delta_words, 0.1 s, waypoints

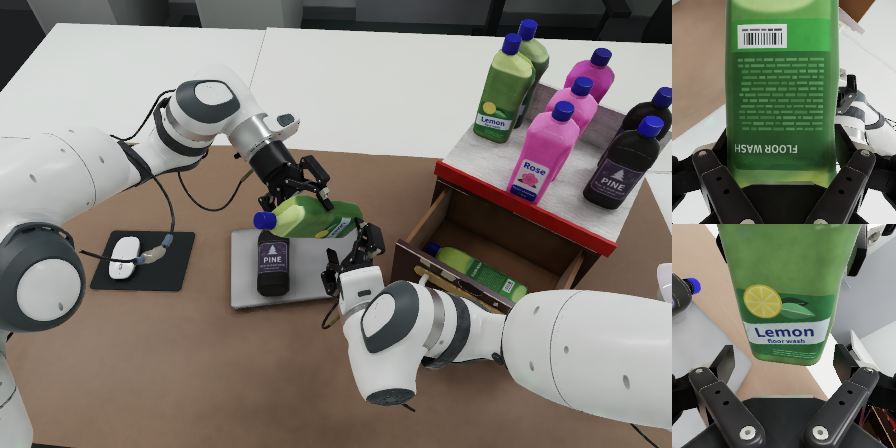R 10 731 524, -18 20 96, 60 -75 27, 88. L -45 680 516, 58 44 -69, 68 -72 11, 84. Camera 924, -1 80 60, 100 1 0

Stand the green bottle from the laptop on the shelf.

R right 0 tipaway 0 close 1 L tipaway 0 close 22
